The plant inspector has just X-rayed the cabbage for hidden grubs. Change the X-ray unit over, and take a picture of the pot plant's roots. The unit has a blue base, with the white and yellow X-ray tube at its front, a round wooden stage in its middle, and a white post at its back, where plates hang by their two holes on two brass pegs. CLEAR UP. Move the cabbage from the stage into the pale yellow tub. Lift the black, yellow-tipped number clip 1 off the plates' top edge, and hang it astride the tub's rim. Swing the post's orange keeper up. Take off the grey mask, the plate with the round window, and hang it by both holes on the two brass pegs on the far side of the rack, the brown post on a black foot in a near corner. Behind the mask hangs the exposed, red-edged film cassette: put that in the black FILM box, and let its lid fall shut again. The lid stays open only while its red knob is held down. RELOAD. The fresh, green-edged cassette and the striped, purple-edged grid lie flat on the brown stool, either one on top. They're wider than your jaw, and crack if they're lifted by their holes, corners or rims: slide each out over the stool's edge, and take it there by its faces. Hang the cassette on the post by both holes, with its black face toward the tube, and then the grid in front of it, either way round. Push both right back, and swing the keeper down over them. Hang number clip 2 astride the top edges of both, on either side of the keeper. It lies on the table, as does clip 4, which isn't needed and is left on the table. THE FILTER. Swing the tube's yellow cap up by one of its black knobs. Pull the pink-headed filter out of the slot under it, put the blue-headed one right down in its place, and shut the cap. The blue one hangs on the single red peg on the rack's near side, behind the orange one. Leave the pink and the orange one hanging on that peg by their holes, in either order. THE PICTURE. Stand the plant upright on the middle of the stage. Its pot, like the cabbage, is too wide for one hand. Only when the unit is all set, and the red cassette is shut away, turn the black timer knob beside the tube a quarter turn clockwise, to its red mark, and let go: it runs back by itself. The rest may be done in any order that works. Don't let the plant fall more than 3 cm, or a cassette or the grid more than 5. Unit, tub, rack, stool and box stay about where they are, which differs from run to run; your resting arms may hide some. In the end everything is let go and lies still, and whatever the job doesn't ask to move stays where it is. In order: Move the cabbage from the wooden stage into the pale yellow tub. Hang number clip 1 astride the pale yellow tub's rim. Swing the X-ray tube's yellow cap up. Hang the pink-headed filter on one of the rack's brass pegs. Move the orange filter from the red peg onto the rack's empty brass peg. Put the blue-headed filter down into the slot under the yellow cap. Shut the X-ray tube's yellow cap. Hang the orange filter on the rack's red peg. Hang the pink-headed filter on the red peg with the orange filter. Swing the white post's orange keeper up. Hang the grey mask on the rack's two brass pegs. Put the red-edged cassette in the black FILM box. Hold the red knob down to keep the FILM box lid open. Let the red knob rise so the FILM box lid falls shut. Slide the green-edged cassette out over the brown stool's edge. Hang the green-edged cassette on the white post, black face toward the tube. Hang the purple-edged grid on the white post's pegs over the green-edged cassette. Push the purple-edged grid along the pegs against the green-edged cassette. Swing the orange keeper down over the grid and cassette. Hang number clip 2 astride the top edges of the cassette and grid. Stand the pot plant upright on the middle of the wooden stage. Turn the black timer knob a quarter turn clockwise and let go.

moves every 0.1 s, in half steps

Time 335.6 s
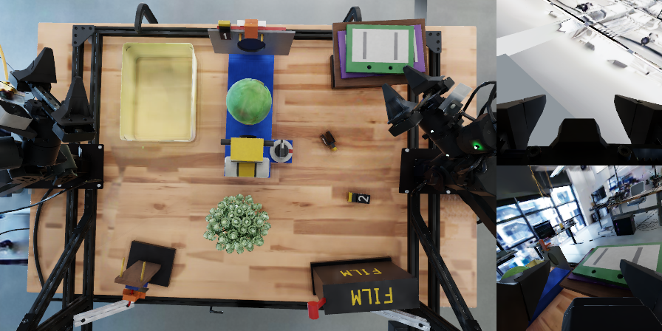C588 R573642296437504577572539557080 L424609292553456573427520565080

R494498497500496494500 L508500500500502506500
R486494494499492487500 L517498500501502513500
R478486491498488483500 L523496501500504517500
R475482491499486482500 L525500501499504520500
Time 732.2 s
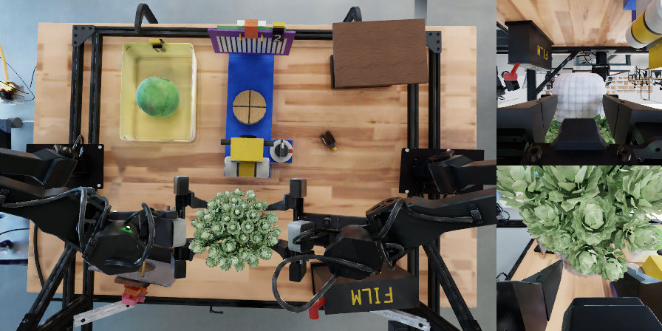C588 R502636222408540502503500600051 L486637222592539498503499600052

R498484530 L505486531
R498486530 L506484530
R499486528 L506486530
R499490528 L506488530
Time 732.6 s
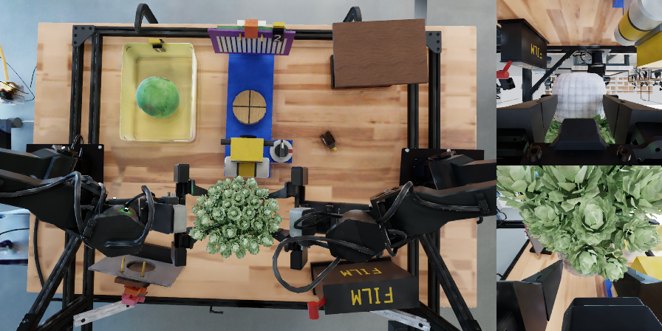C588 R502635227408540502503500600051 L487636227592540497503499600052

R498492530 L506490530
R498494532 L505494531
R499492531503502503500 L505490531
R499492531 L505492531
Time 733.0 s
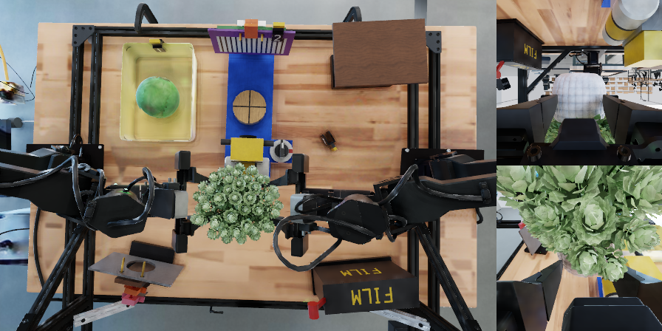C588 R502635233408540503503500600051 L487636233592540497503499600052

R498492530 L505492531
R498492530 L505494531
R499492531 L505492531
R499494531 L505492531502500496500
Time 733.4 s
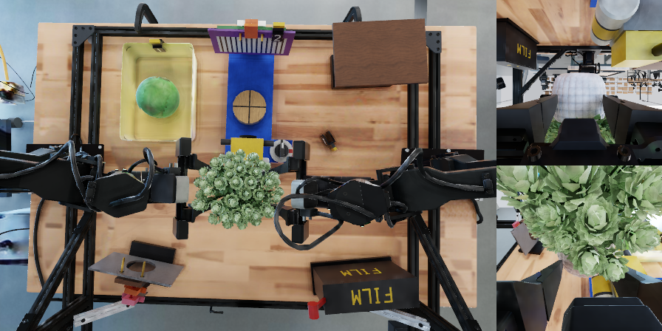C588 R503635239408540503503499600051 L487636239592540497503500600052

R499492531 L506490533
R499492531 L506492533
R499492528 L506492530
R499492528 L505492528
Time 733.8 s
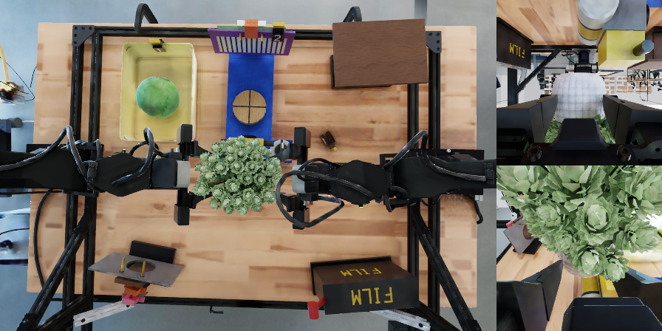C588 R503635245408540503503500600051 L488636245592540497503500600052

R498492530 L503492530
R498492532 L505492531
R499492531 L505490531
R499494531 L505490531
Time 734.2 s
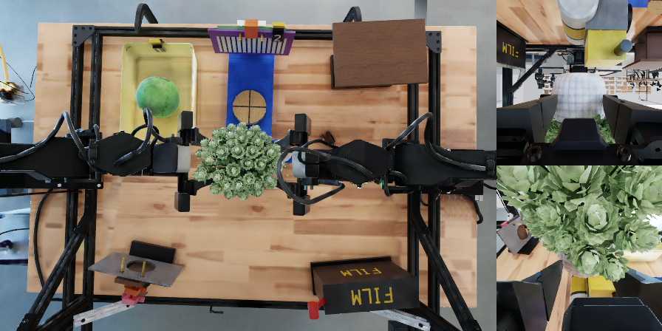C588 R503634251408540503504500600051 L488636251592539497503500600052

R498492527 L505490528
R499492528 L506492530
R499492528 L506492530501502499500
R498494530 L506492530
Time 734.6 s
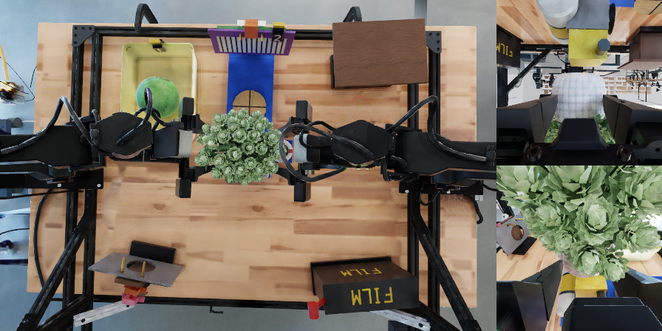C588 R504634257408540504504501600052 L488636257592540497503501600052

R498492530 L506490530
R498492530 L505492528
R498492527 L506490527
R499492528 L506492527
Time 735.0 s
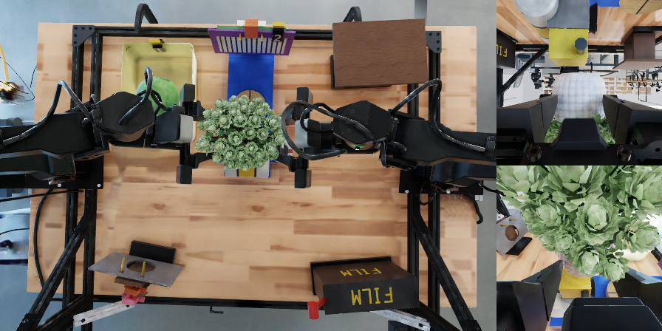C588 R504635263408540504504501600052 L489636263592540497503501600052

R499492528 L505490528
R499492528503500503500 L505492528
R499494528 L505494528
R498494530 L506492530
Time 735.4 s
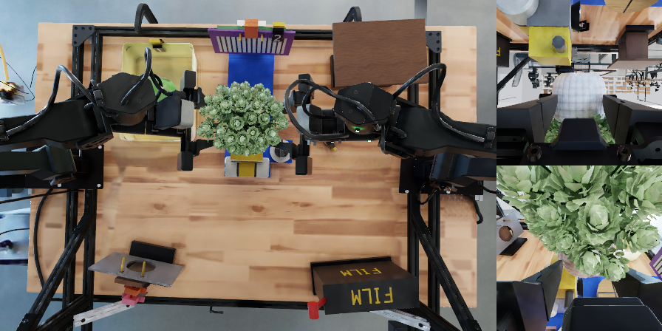C588 R505634269408539505505500600052 L489635269592539497503501600052

R498494527 L505492528
R498494527 L506494527
R499496528 L505494528503502497500
R499496528 L505496528
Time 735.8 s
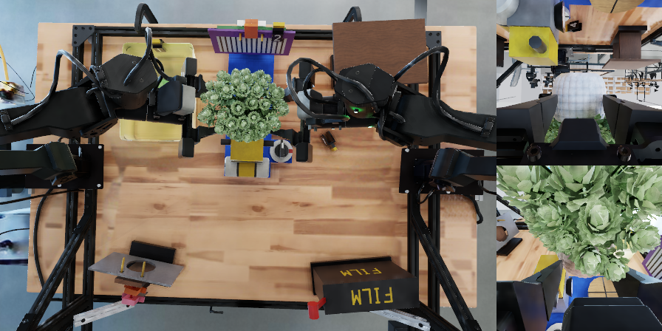C588 R505635275408539505505501600052 L490635275592539497503501600052

R498494530 L505494528
R499496528 L505494528
R498496527 L506494527
R498502524 L506502524
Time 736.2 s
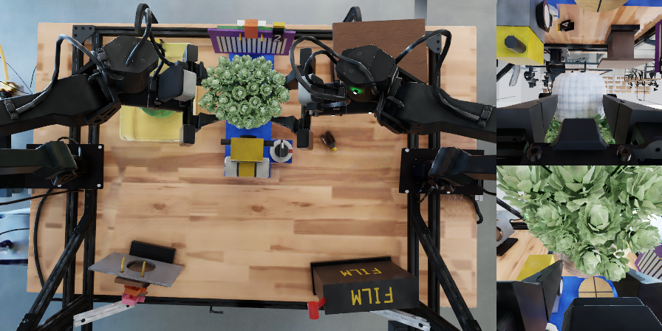C588 R505635280408539505505501600052 L490636281592539497503501600052

R498510521 L505508523
R498514521503498500500 L505510523
R498512521 L504512521
R498512521 L505512523
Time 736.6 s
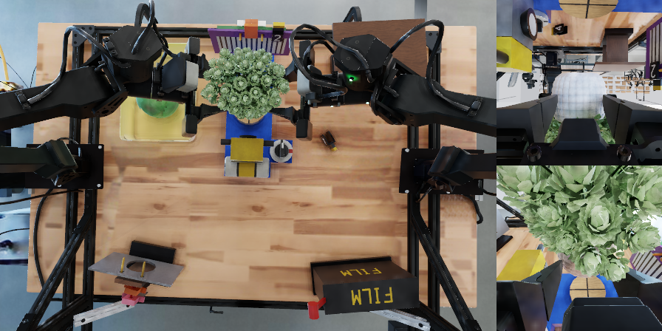C588 R506638285408539505505500600052 L490639286592539497503501600052

R497508511 L504508513
R497512506 L504512507
R496518501 L504518504
R497524503 L504526504
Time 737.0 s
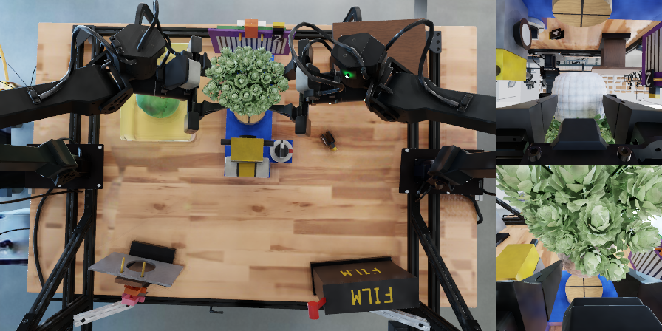C588 R506642287408539505506501600052 L491643288592539497503501600052

R497524503 L504524504
R497524503 L504524504
R496514501 L504514502
R496512498 L503514500
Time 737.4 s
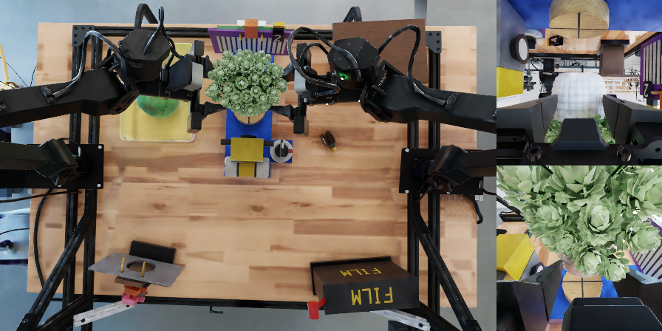C588 R506647288408539505506501600052 L491648289592539497503501600052

R496514498 L504514499
R496516498 L504518499
R497514497 L504514499
R496512498 L503512497
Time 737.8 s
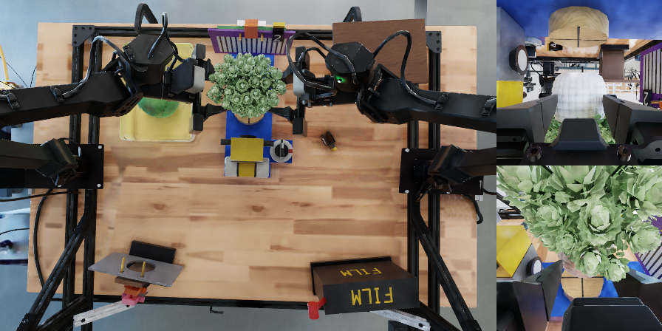C588 R506651288408539505505500600052 L491652289592539497503501600052

R494512497 L503510497
R496510496 L503508500
R497506497 L504508499
R497506497 L504506499
